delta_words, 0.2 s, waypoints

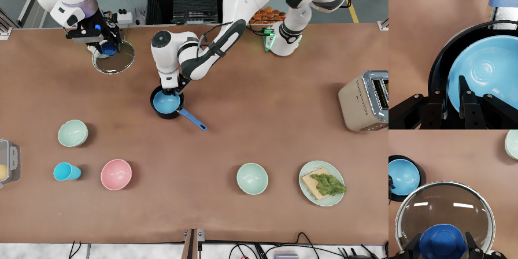R -336 607 531, 0 100 0, -100 0 -9, 63. L -110 863 488, 2 100 -1, -65 1 -76, 17. Camera 940, -1 95 32, 100 1 0

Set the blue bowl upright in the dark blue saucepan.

R right 0 close 41 L up 6 away 1 open 1
